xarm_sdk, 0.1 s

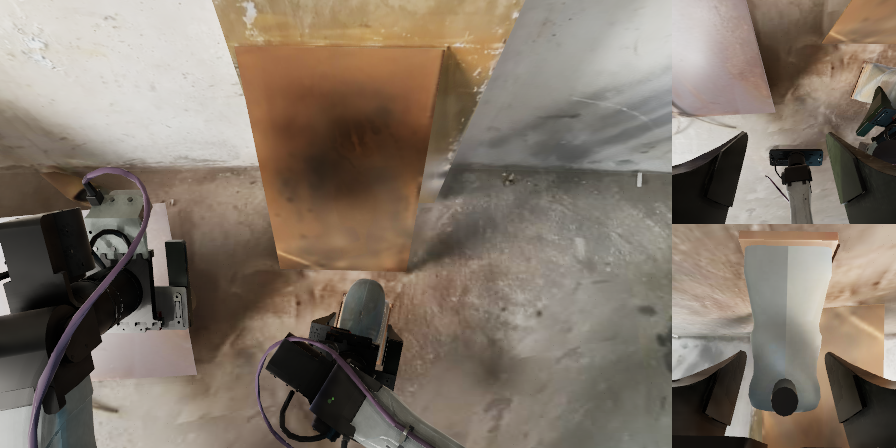R 261 7 115, 42 -11 -90, 21 98 -2, 87. L 269 269 314, 49 -1 -87, 0 -100 2, 87. Camera 152 4 921, 34 5 -94, 2 -100 -5
right.set_servo_cartesian([261.1, 7.3, 115.4, -178.9, 25.4, 168.2])
right.set_gripper_position(850)
left.set_servo_cartesian([269.1, 269.5, 313.6, 179.0, -29.0, 0.7])
left.set_gripper_position(850)

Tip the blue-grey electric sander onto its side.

right.set_servo_cartesian([265.8, 6.8, 110.7, -179.5, 24.9, 167.3])
